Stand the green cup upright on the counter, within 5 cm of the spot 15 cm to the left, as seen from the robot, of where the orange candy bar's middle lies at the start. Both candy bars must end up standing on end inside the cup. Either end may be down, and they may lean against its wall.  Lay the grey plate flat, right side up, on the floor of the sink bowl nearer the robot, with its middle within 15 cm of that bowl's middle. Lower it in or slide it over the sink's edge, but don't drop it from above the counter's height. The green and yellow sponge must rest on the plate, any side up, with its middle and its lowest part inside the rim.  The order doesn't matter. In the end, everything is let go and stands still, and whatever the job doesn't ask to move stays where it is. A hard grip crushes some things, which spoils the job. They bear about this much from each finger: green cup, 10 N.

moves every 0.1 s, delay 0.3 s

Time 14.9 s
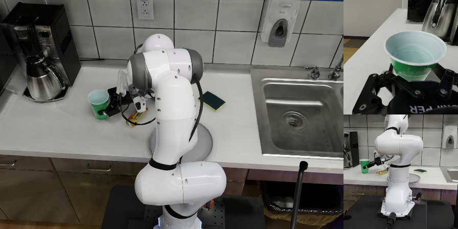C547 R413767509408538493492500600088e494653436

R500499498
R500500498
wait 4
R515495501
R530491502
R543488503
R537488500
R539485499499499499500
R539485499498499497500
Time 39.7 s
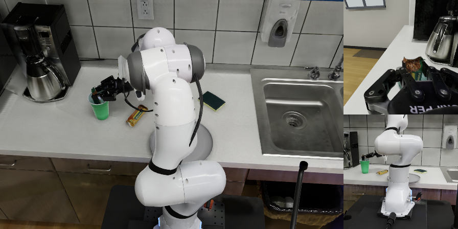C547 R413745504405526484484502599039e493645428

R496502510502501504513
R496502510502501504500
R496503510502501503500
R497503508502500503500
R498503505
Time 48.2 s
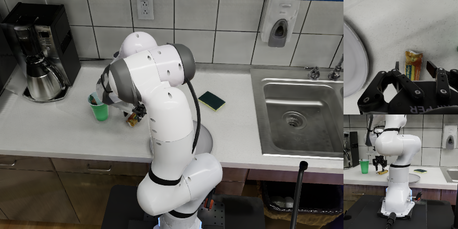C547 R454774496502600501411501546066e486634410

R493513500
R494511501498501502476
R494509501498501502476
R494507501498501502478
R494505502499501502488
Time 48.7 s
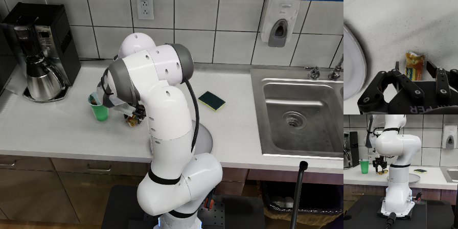C547 R454777496502600501411501546064e485635412

R493505502
R495505502
R497504503
R499502504
R500501504
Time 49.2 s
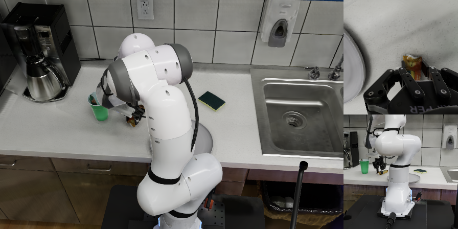C547 R453778495501600500412501547042e485636413

R500500502
hold
hold
R500499499500499500480
R500499499500500500480
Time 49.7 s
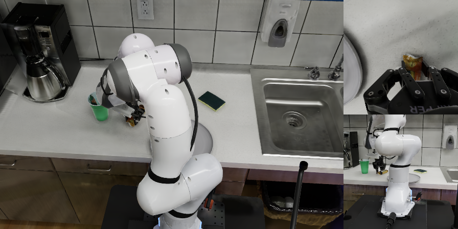C547 R452779497500600500412500547042e484637414

R500499499500500500483
R501499499499500500486
R501499499500500500486
R501499499500500500486
hold
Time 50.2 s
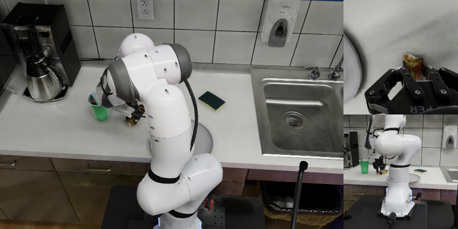C547 R452779496500600500412500547036e485636413

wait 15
R500486499
R500473499
R499462500496502504490
R498455501493504508490
R496452504490507514488
R493452507487508517488
R491454509486509520488
R488456511485509520490
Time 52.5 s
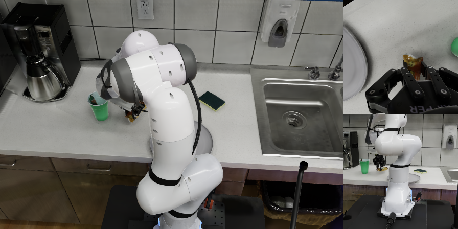C547 R452767496493600495414496550034e488633409

R487457512485509521490
R486458512485510521490
R485460513485510521490
R485462513485510520490
R483466514484509520490
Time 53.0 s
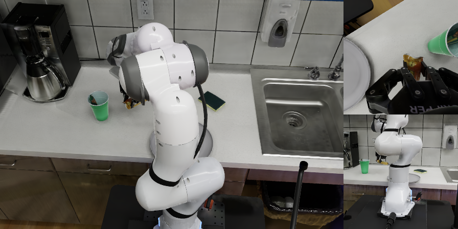C547 R450749498465592481424485563034e494631407

R481469515484509520490
R479474516484509520490
R479477516484510520490
R477481516483510520490
R476482516483510520490
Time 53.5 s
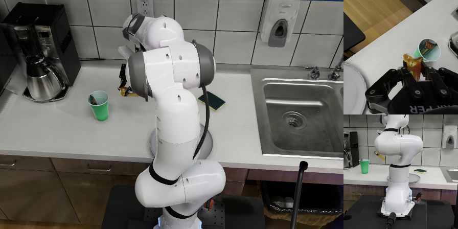C547 R445733499439574472438478575034e498632410

R474484515482510520490
R473486515481510520490
R472487514481510519490
R471488515480510519490
R471488514480510519490
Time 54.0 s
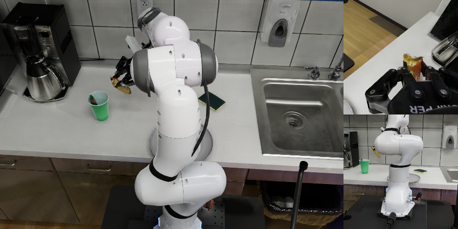C547 R436724501418548470455476586034e500635416

R472488514480510519490
R476492511481509518490
R481497508482508515490
R486502506484507512490
R490504504487505509490
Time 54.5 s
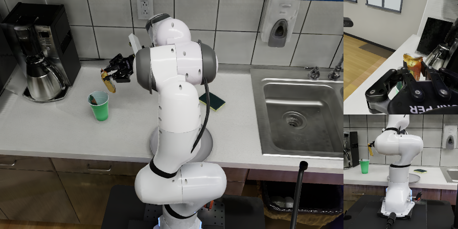C547 R426717505405519475472483594034e500639421

R492505503487504509490
R492506503487504509490
R492508503486505510490
R492510502487505510490
R494510502489503507490
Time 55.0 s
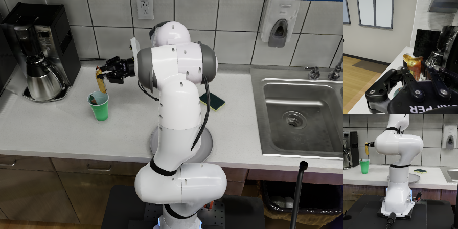C547 R422716505402503481480489597034e501641424

R497509502492501504490
R499507503494500502490
R500505503495500501490
R499505503496500501490
R499506502496500500490
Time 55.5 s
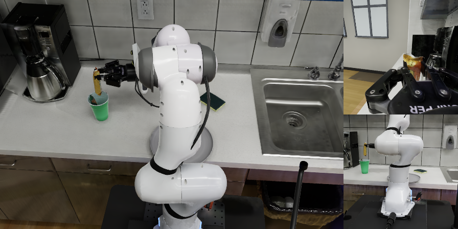C547 R420717505401494485485496599034e501643426

R499506502496500500490
R499505502496499500490
R499503502
R500500503
R500499503
R500498503
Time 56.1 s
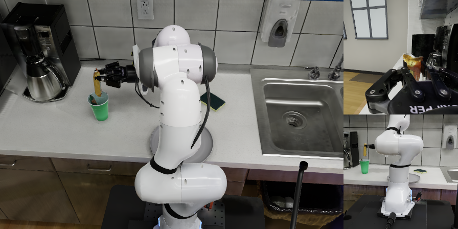C547 R420719505401492485485499599034e501643427

R500499501
R500500500
hold
hold
hold
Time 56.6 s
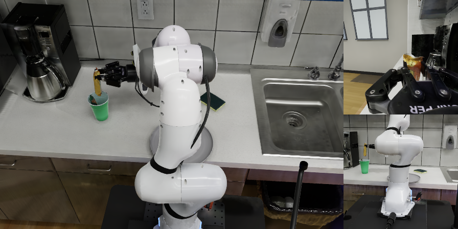C547 R420718506401492485485500599034e501644428

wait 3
R500507499
R500514499
R500527500
R499537502
R499543502
R499543502
R500538502
R500526502503501500490
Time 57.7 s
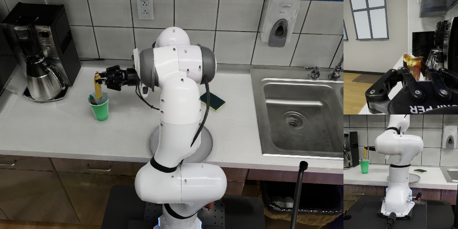C547 R420726506402492485484502599034e501648431

R500520502503501499490
R500516502503500499490
R501515501504500499490
R501515501504500499490
R501515500503501499490
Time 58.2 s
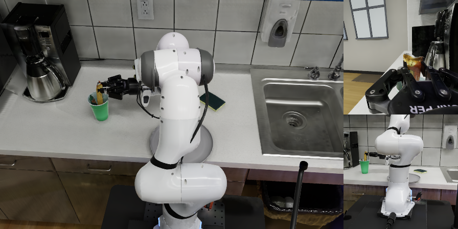C547 R420736506402491485485502599034e501654437

R501515500503501499490
R501515500503501499490
R501514501503501499490
R501511501503501499526
R501509501503501499526
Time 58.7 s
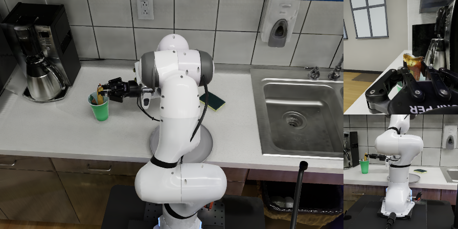C547 R420740506402491485484502599034e501656439

R501506501503500499526
R501505501503500499517
R501504500503500499508
R501504499503500499500
R501504499
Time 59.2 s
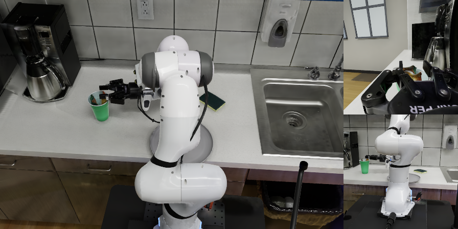C547 R420742506402491485485502599060e501657440

R500504500
R500503500
R500502501
R500502501
hold
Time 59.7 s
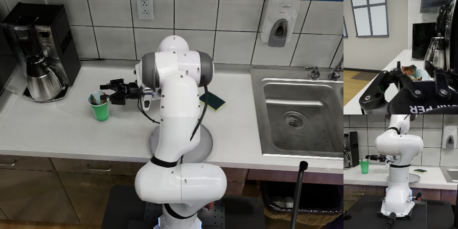C547 R420742506402491484484499599060e501657440

hold
hold
hold
hold
R510481501501499499528
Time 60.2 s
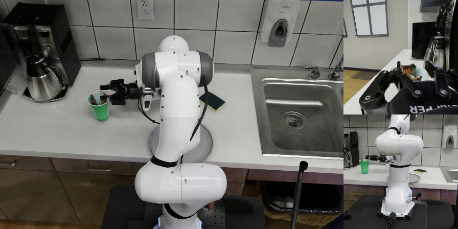C547 R420743506402492485485499599060e502657439

R520463503502499499528
R533465504507494497525
R542471504511489496517
R547484503514485495508
R547494504516483495500
R545501504518481495500
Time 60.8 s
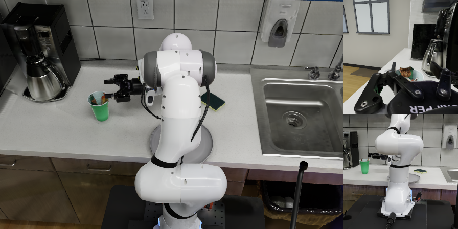C547 R427737508402497480480492598088e504655438

R543506505519480496500
R542508506519480496500
R542508507518479496500
R544508507518479496500
R545507508518479496500
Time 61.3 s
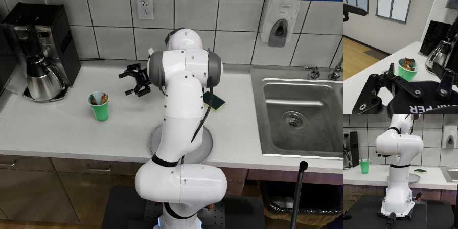C547 R445737510409515461459472587088e508657440

R545506508518479496500
R545506508518479496500
R545506508518479496500
R545506507519479496500
R545506507518479496500
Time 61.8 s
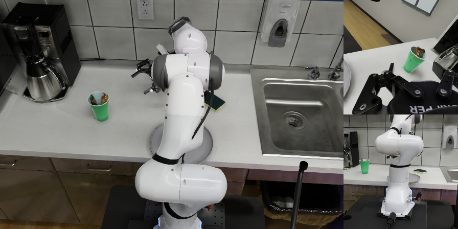C547 R462741513422534447437458565088e510664444

R545505506518479495500
R545505506518479495500
R544504506518479495500
R544504506518480495500
R543506507518480495500
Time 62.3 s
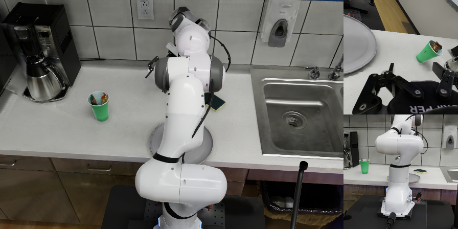C547 R479744516440556442420451535088e511667445

R542506507519480494500
R541505506520480494500
R541503505520480494500
R540502502520480494500
R541502498519481494500
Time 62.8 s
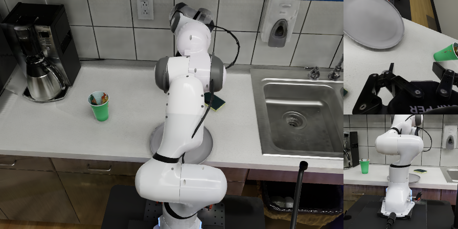C547 R497748521459574446412453502088e511665444

R540502496519481494500
R540502493518481495500
R540503492518481495500
R540503491518481495500
R539504490519481495500
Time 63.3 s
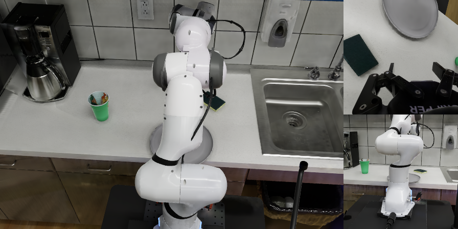C547 R515751527479590462411466469088e510657439

R525502487513486497500
R522502485511487497500
R520502487510488497500
R521503489511488497500
R514501487507491499500
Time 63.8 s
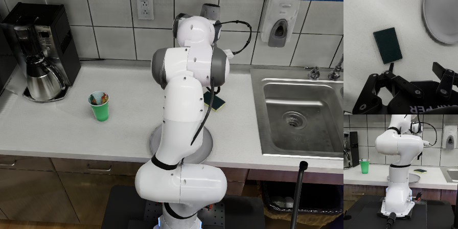C547 R529753530492598480418482446088e510649432

R513501486506493500500
R511500487505493500500
R511500489505494499500
R510500489505494499500
R508500489504495499500
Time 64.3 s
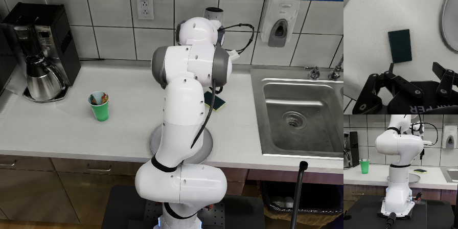C547 R536754531498600491424493435088e511645428

R508501488504495500500
R508501488504495500500
R507500488503496500500
R504500487502497500500
R501499487
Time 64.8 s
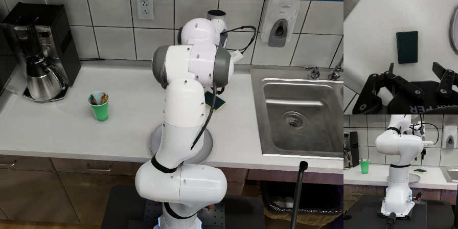C547 R541755532501600498428499431088e512643426

R499499487
R499499488
R499499488
R499499490
R499499493
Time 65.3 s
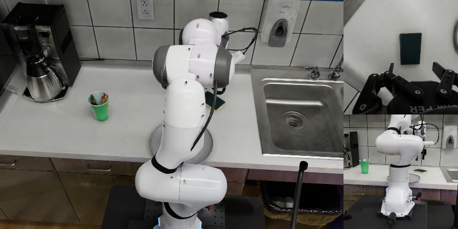C547 R542755531501600500430501429088e512642425

R499499496
hold
hold
R499501502
R499501502
